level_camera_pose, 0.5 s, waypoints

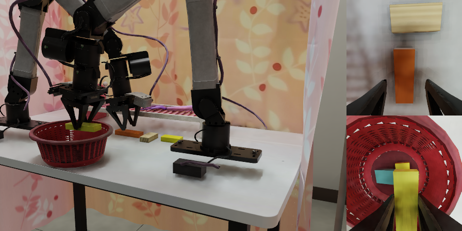R -221 181 777, -16 98 9, 45 -1 89, 28. L -138 233 987, 18 98 -9, -45 0 -89, 50. Camera 269, 0 20 98, 100 -1 0
R445545444484598509545499589028 L466558497518598491455500411050

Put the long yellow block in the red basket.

R443554444482598509542499591000 L466558497518598491455500411049
